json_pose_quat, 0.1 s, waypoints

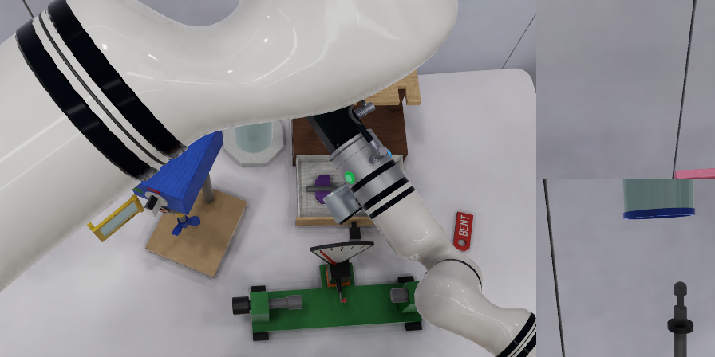R 529 -20 362, 87 47 17, -48 88 0, 44. L 531 -11 585, 80 -5 -60, -6 -100 0, 14. Camera 133 33 914, 39 -4 -92, -9 -100 0
{"right": {"position": [0.529, -0.020, 0.362], "rotation": [0.742, -0.159, 0.624, 0.188], "gripper": 0.044}, "left": {"position": [0.531, -0.011, 0.585], "rotation": [0.013, 0.893, -0.027, 0.448], "gripper": 0.014}}

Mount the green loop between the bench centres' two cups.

{"right": {"position": [0.538, -0.014, 0.364], "rotation": [0.742, -0.160, 0.623, 0.186], "gripper": 0.005}, "left": {"position": [0.532, -0.011, 0.585], "rotation": [0.018, 0.896, -0.026, 0.443], "gripper": 0.000}}
